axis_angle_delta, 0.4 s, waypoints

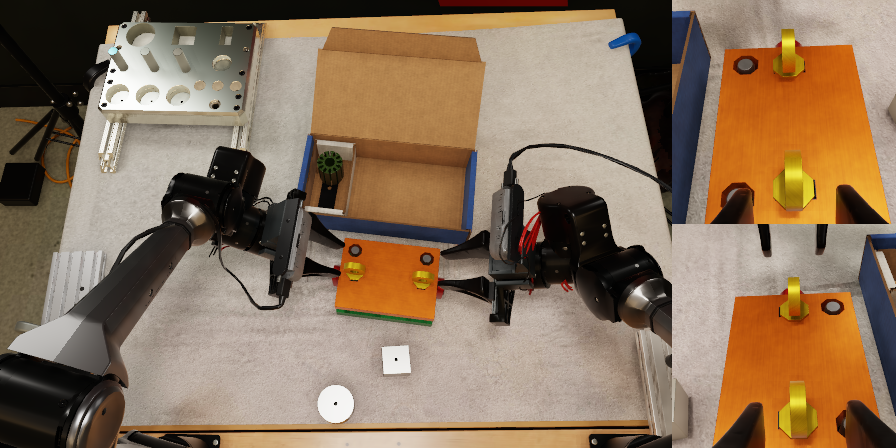R 241 -70 112, 13 85 -51, 99 -15 0, 35. L 262 87 105, -11 -78 -62, -99 14 0, 34. Camera 11 33 853, 37 6 -93, 0 -100 -7

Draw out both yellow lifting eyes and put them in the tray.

right position: -0.2 0.1 -1.2; rotation: 0.73 -0.05 0.68 0.8; gripper: 3.4
left position: 0.0 0.0 0.0; rotation: -0.34 0.40 -0.85 0.2; gripper: 3.4
